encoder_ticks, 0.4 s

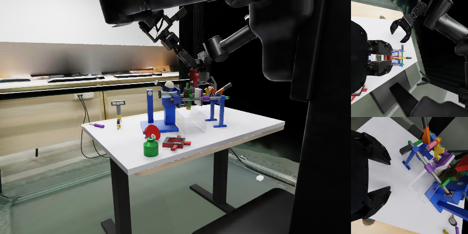R joints 88 -157 -57 -58 -41 -8 69, 474 -103 67, -34 29 -90, 85 49 -16, 76. L joints -77 57 -72 -115 40 29 -71, 369 61 268, -27 -65 -71, -93 38 0, 18. Camera -407 690 313, 79 -55 -26, -57 -82 0
3054,256,1404,1386,1581,1961,2831,76,1176,2694,1233,745,2498,2378,1242,18

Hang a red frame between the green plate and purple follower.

3054,256,1404,1386,1581,1961,2831,76,1191,2692,1224,753,2488,2361,1252,0
